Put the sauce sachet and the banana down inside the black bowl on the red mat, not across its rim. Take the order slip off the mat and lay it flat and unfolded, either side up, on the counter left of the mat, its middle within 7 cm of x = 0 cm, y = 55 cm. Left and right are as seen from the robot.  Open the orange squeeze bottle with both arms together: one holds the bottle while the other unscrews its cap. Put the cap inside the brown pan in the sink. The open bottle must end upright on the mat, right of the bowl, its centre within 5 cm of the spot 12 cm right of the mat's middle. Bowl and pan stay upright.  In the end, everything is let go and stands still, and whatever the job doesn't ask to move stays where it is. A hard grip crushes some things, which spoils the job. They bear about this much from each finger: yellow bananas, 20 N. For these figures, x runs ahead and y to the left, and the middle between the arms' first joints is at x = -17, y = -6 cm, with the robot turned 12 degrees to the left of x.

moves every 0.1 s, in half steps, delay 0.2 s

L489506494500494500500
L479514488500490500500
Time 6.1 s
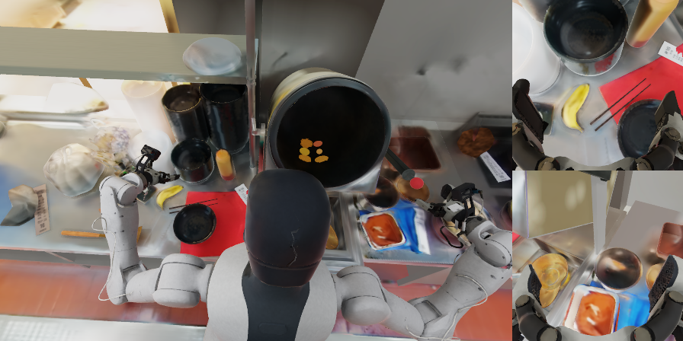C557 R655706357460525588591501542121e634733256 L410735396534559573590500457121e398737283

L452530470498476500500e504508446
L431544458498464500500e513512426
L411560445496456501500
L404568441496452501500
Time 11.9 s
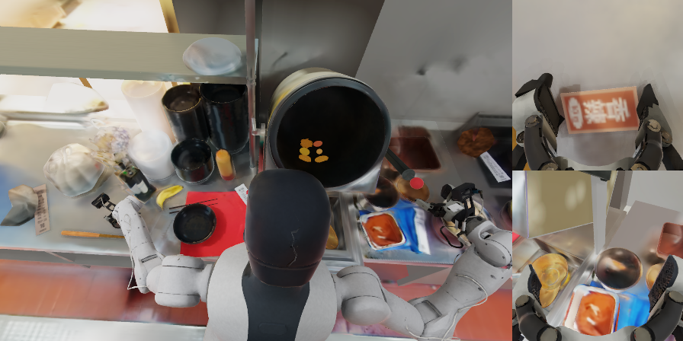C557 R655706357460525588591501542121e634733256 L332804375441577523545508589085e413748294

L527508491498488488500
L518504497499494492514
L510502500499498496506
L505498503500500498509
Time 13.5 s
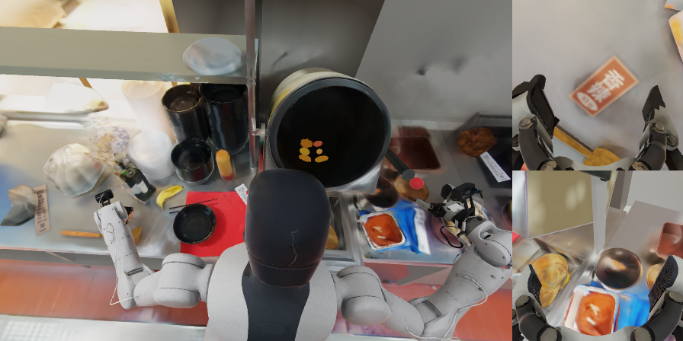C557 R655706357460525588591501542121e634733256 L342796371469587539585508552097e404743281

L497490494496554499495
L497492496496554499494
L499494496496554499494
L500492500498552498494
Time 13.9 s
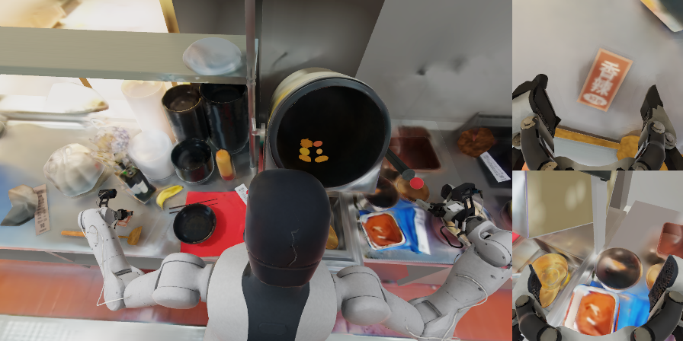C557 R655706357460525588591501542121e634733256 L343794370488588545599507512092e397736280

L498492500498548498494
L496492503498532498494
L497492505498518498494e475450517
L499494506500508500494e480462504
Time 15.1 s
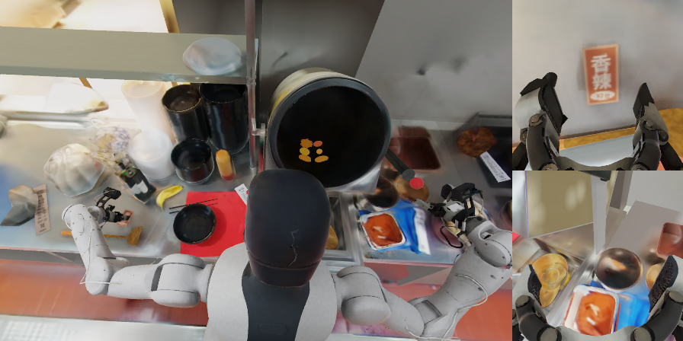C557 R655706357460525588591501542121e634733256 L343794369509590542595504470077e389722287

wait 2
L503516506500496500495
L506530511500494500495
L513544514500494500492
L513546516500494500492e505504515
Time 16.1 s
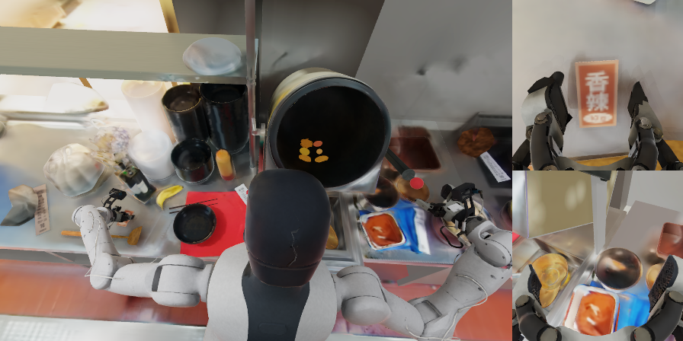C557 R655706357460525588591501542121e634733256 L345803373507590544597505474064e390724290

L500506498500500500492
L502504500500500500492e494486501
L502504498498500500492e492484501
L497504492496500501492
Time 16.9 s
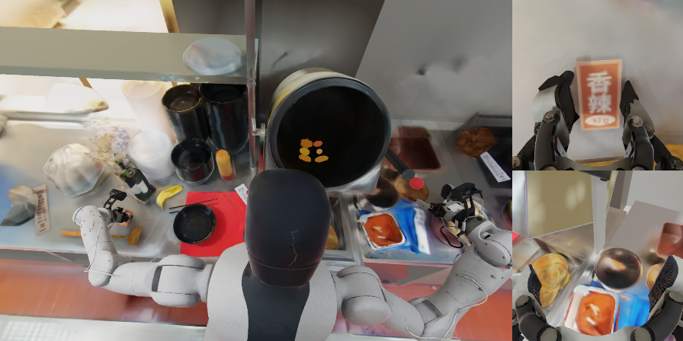C557 R655706357460525588591501542121e634733256 L345804373507590544597505474047e390723291

L500502498500500500495e494486501
L500502498498500500506e494486501
L499502496
hold
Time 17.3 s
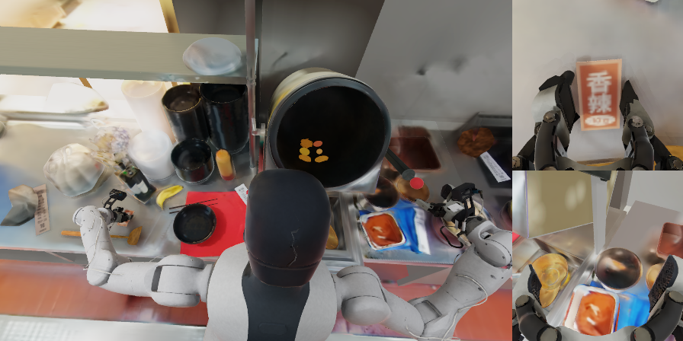C557 R655706357460525588591501542121e634733256 L345804373507590544597505474046e389721291

hold
hold
L502490498
L504478497
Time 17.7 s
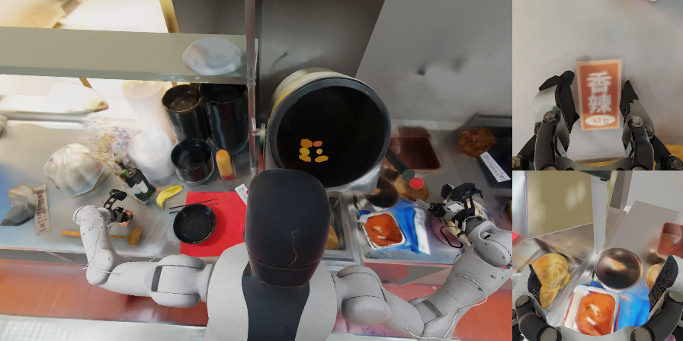C557 R655706357460525588591501542121e634733256 L345804373507590543597505474046e389721290

L520456496
L534438496
L560420485
L573416478e478420425
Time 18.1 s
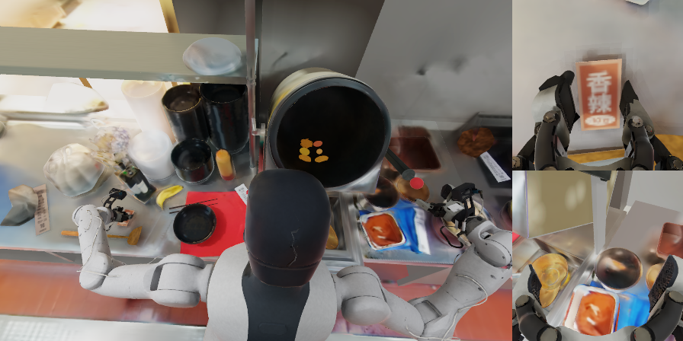C557 R655706357460525588591501542121e634733256 L347799372507590543597504476046e386716285

L560438483e492458445
L574432484500502500500
L593420485
L619432496506498497500
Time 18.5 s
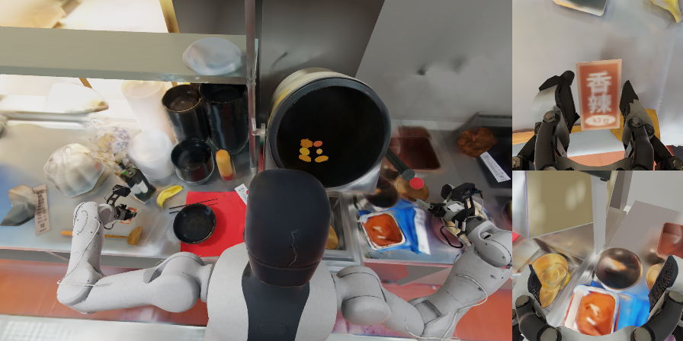C557 R655706357460525588591501542121e634733256 L358785368506591542597505475046e383706272

L629454503504496499500
L640484499502496498500
L642502496
L643516490502498498500
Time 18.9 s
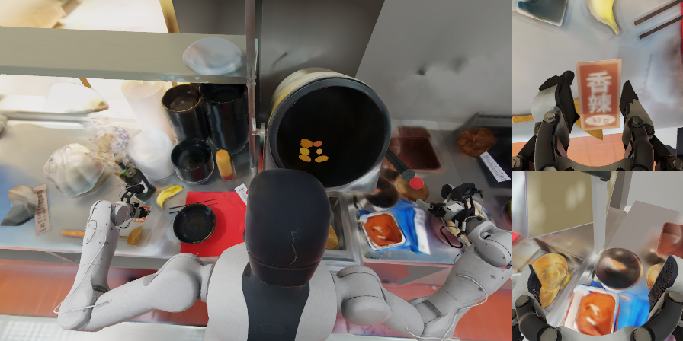C557 R655706357460525588591501542121e634733256 L380775366504590543598505480046e386711262

L640520488
L644522488500500498500
L642522488500498498500e494506536
L628520491e492506544
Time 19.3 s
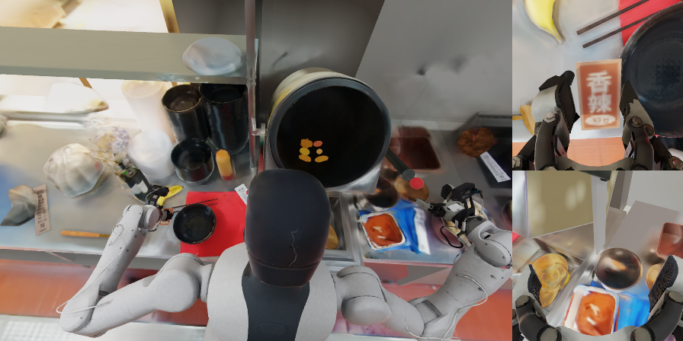C557 R655706357460525588591501542121e634733256 L407778364502590544599505485046e387712261

L616516491502502498500
L580510495
L554504496500502500500
L525500502
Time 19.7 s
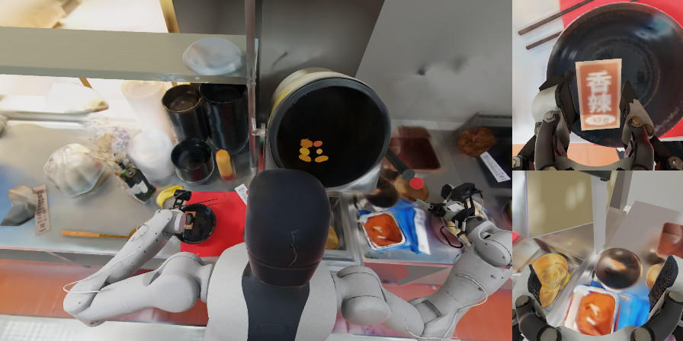C557 R655706357460525588591501542121e634733256 L429783362501590544599505487046e385713268

L513496502
L503496504
L503496504
L503496504
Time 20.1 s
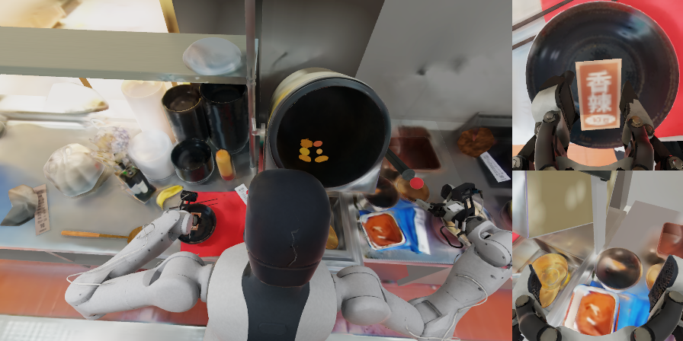C557 R655706357460525588591501542121e634733256 L434783361501590543599505487046e385712272

L502496502
hold
hold
hold
hold
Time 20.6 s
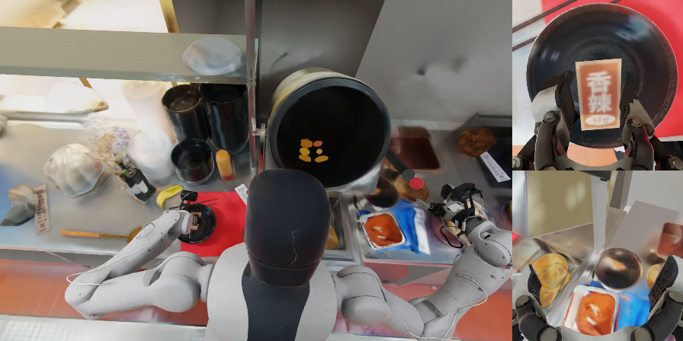C557 R655706357460525588591501542121e634733256 L434783361501590544599505487046e385712272

L500512500
L500522500
L498546498
L498562498
L499562496
L500550498
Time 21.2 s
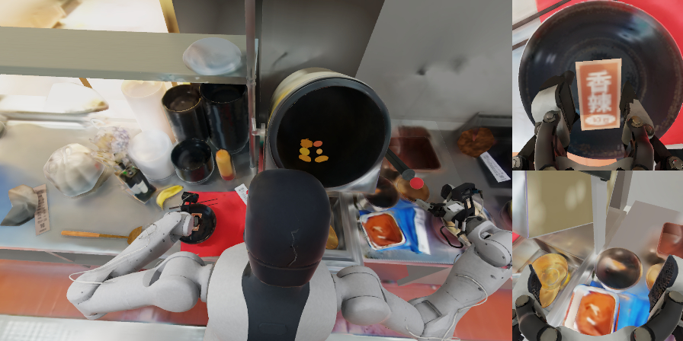C557 R655706357460525588591501542121e634733256 L434789362501590544599505487046e385714273

L500534500
L500526498
L500514500500500500514
L500508500500500500511
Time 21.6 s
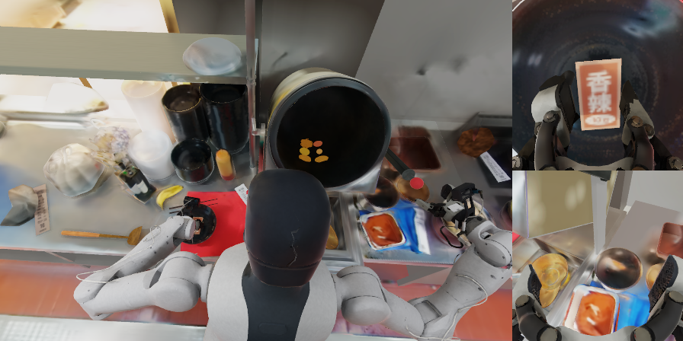C557 R655706357460525588591501542121e634733256 L434798361501590544599505487046e387718273

L500502500500500500507
hold
hold
hold
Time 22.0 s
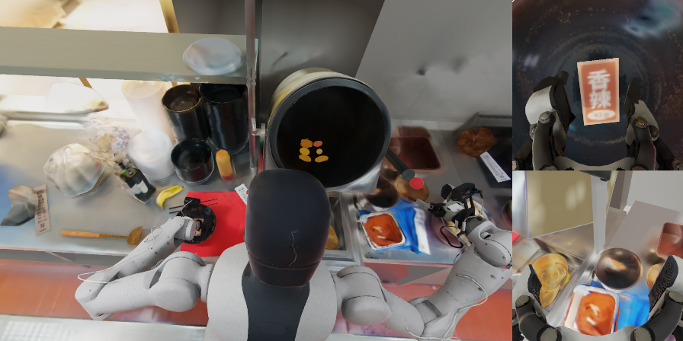C557 R655706357460525588591501542121e634733256 L434799361501590544599505487057e387719273

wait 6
L502484502
L502468502
L524442518504502499506
L542428529506502499506
L575426553511504496513
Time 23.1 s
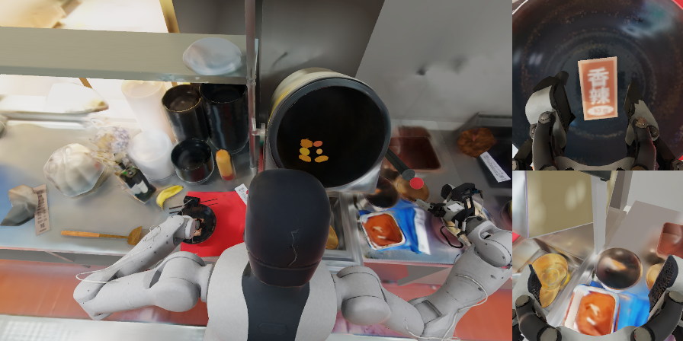C557 R655706357460525588591501542121e634733256 L435795361501590543599505487058e387719274

L594436566515504495510
L611456575517504493507
L618474578515504493500
L618492576513504494500
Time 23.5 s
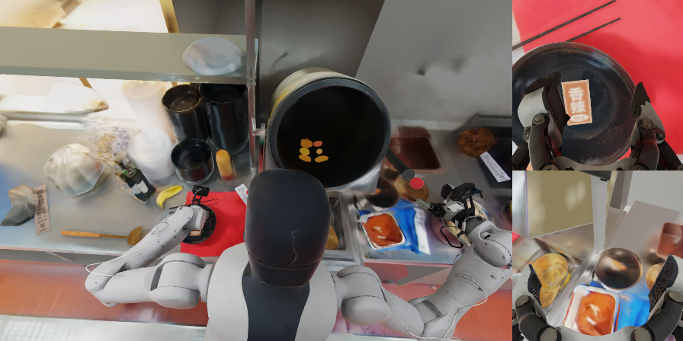C557 R655706357460525588591501542121e634733256 L449783371503587549599504486071e391726284

L618498576513504494500
L611514571511488494500
L604524570511472496500
L591536554508458499500e636562554
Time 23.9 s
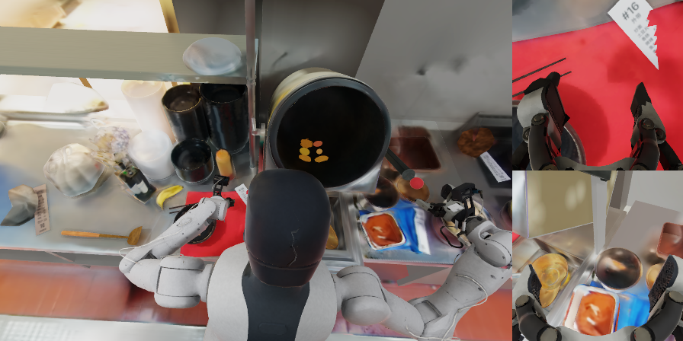C557 R655706357460525588591501542121e634733256 L471782386506582558599502487072e407741299

L573542541504448499500e675576510
L560542530502450498500
L550542519499456494500
L533530512499470496500
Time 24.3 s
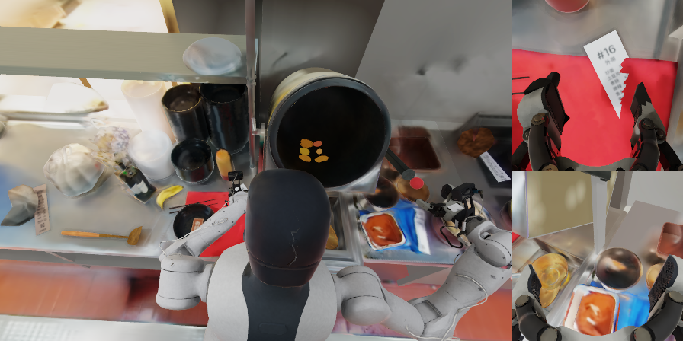C557 R655706357460525588591501542121e634733256 L486789398486577562598502519072e435754307

L521522506497480496500e591508477
L507510505498490498500e548502487
L504506499
hold
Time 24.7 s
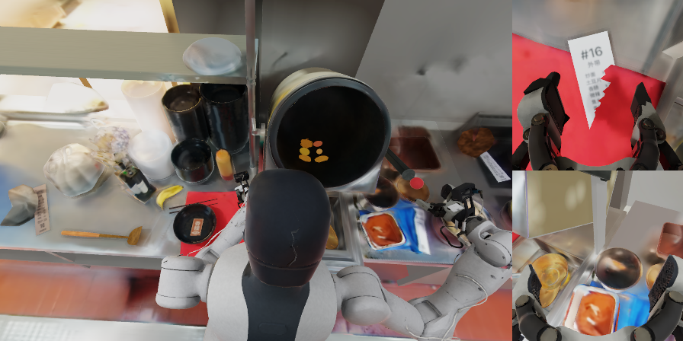C557 R655706357460525588591501542121e634733256 L492794401476578558593501537072e458758302

hold
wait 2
L497506505500494502500
L495514507499490504500
L494524511498484509500e564490496
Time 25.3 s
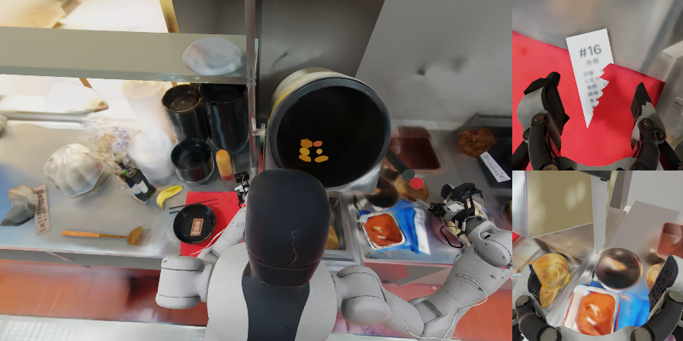C557 R655706357460525588591501542121e634733256 L492795401475578557592501539072e461758302

L493532516496478509500e591482495
L499536506493482505500
L499528504494488503500
L497516505
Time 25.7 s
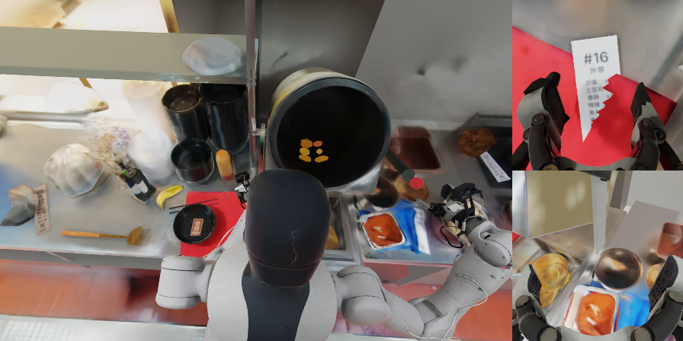C557 R655706357460525588591501542121e634733256 L490800403464577552587507549072e472756302

L500514502
L500506500500500500495
L500504498500500498495e515498491
L502504498498500498494e517498491
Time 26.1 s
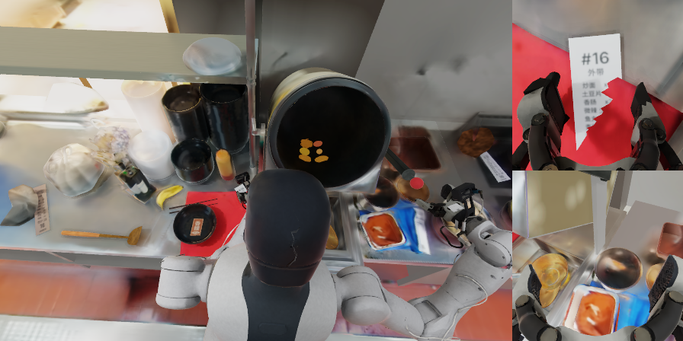C557 R655706357460525588591501542121e634733256 L490803404461577550585509552072e477754302

L501506496498498498494
L501506496498500498494
L501506496498500498494
L501506496498500500494
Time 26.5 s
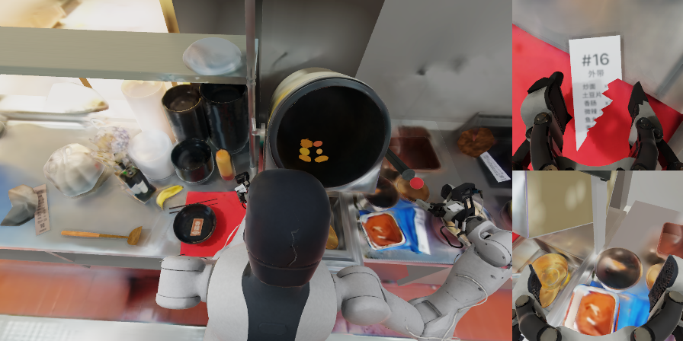C557 R655706357460525588591501542121e634733256 L490803405461577550585509552065e479754301

L503506495498500500494
L501494496498502498494
L501482494498502498494
Re500500500 L500482498500500500494e499502496
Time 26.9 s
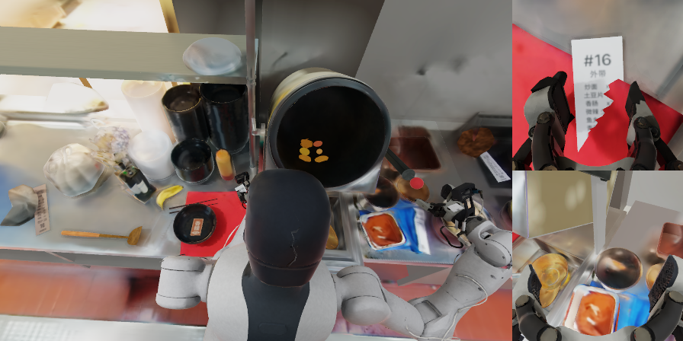C557 R655706357460525588591501542121e634733256 L490802404461577550585509552059e478754301

L486468492502510502495
L472452481502520500494
L449438467502528500494
L437430459502536502494e439530434
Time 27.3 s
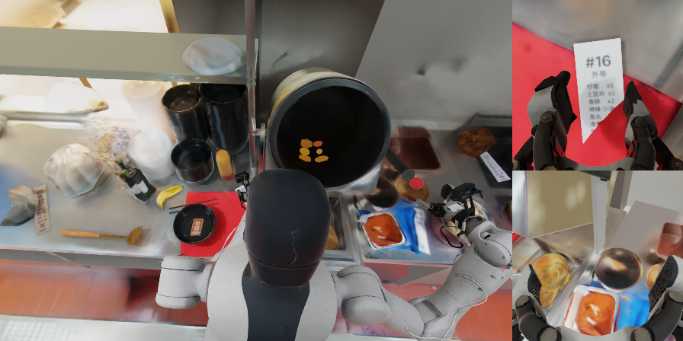C557 R655706357460525588591501542121e634733256 L489798402465578551588509547053e476756298

L434434459504534501500e437524436
L435442459504530499500
L450460473502522500500
L465472484502512500500
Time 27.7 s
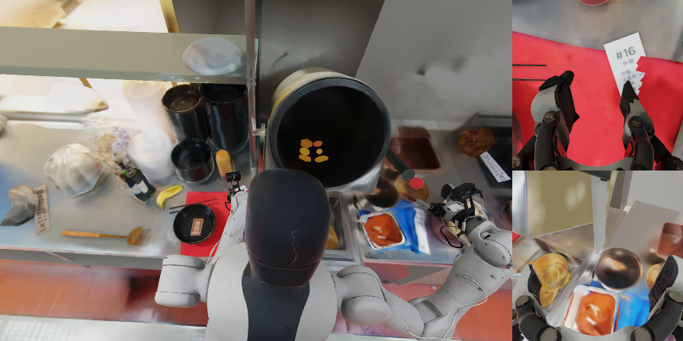C557 R655706357460525588591501542121e634733256 L479786394479578559597509523047e465761288

L483486495e507500484
L490492500e517500491
L498496500
L494496501
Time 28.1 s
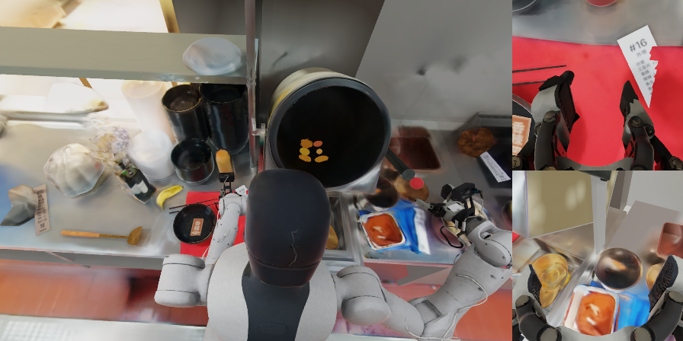C557 R655706357460525588591501542121e634733256 L473781391485578561599509514047e459762283

L494496503
L496496503
L498496502
hold
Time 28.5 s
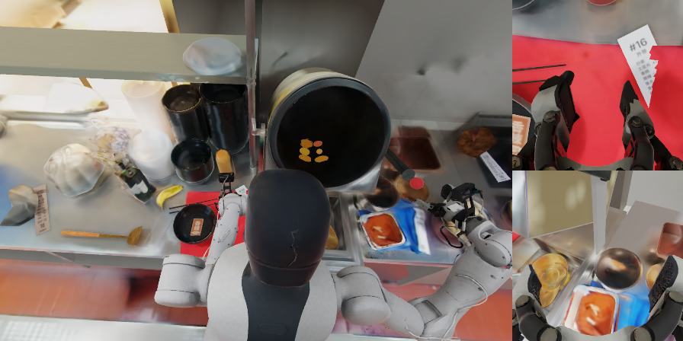C557 R655706357460525588591501542121e634733256 L473781391485578561599508514047e460762283

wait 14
L509510506
L521518514497500496500
L550542527491500494515
L571556542488500490515
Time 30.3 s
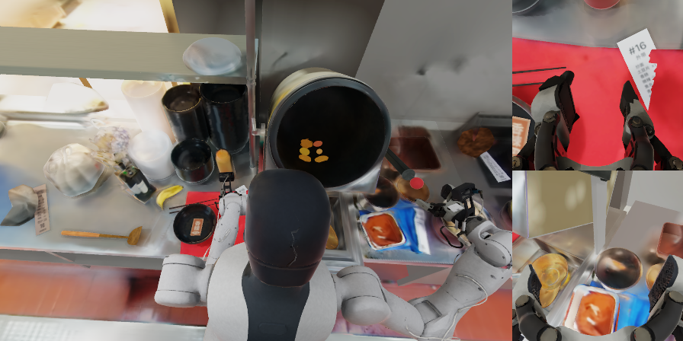C557 R655706357460525588591501542121e634733256 L474782392485578561599508515047e462762284

L579564544486500488522
L573562543486496490514
L548554528491484498507
L527544511494474503500e517486538
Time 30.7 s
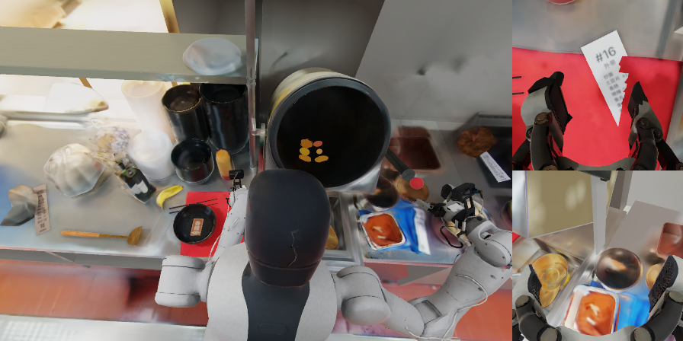C557 R655706357460525588591501542121e634733256 L487793400489583555599503515069e468760292

L514536501495474505500e505490530
L506528501497480507500
L504524499499490504500
L506520497
